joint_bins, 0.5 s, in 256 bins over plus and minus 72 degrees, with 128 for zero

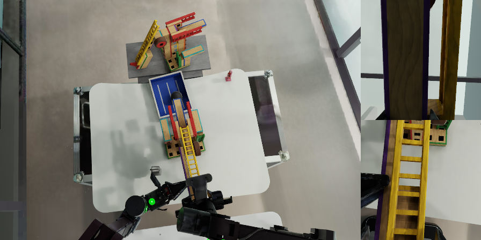R joints 69 85 78 -69 29 64, 178 -42 250, 51 4 -86, 8 -100 0, 52. L joints -40 99 16 82 30 -91, 220 -7 196, 33 -94 -1, 4 0 100, 31. Camera 150 25 1200, 29 -4 -96, -13 -99 0

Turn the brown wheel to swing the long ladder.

88 145 179 93 65 146 145 128 128 128 128 128 128 42
